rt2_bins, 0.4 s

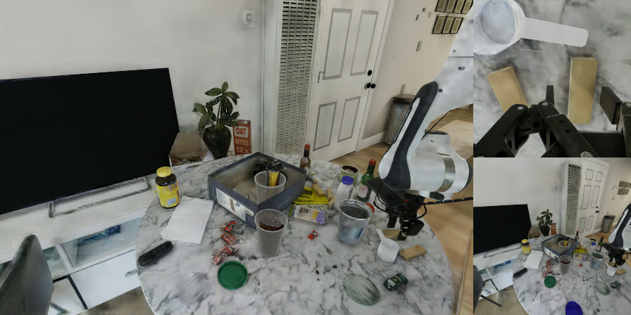R 315 -154 25, -2 2 -100, 71 -70 -2, 53. Camera 259 603 592, 66 -61 -45, -69 -72 -3

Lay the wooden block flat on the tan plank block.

0 128 128 124 128 128 128 105
